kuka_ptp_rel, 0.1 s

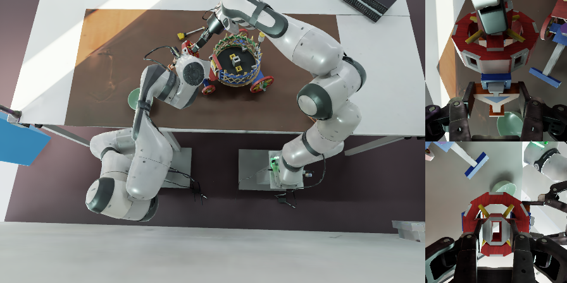R joints 16 9 20 -98 45 111 132, 427 105 311, -29 65 -71, -85 16 50, 35. L joints 8 -62 -52 -147 -14 129 23, 367 168 298, 64 26 -72, -50 -57 -65, 54. Camera -219 11 1142, 25 1 -97, 3 -100 0

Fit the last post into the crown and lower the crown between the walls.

R: PTP_REL {A1 -0.02, A2 0.03, A3 0.03, A4 0.05, A5 -0.05, A6 -0.09, A7 0.02}
R: GRIP(0.0)
L: PTP_REL {A1 0.25, A2 0.29, A3 -0.21, A4 0.04, A5 0.00, A6 0.36, A7 -0.06}
L: GRIP(14.0)
